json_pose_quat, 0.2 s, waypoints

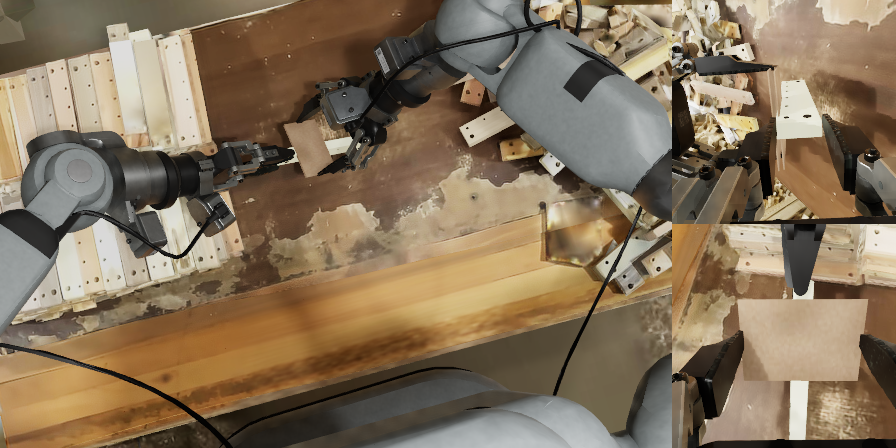R 421 -41 109, -8 67 -74, 99 13 1, 75. L 414 3 117, 8 -78 -62, -7 61 -79, 30. Camera 136 4 1257, 15 -4 -99, -26 -96 0
{"right": {"position": [0.421, -0.041, 0.109], "rotation": [0.269, -0.612, -0.703, -0.243], "gripper": 0.075}, "left": {"position": [0.414, 0.003, 0.117], "rotation": [0.022, -0.047, 0.898, -0.437], "gripper": 0.030}}

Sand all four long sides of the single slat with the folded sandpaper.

{"right": {"position": [0.425, -0.068, 0.107], "rotation": [0.266, -0.614, -0.703, -0.242], "gripper": 0.035}, "left": {"position": [0.415, 0.002, 0.117], "rotation": [-0.105, -0.303, 0.847, -0.423], "gripper": 0.000}}
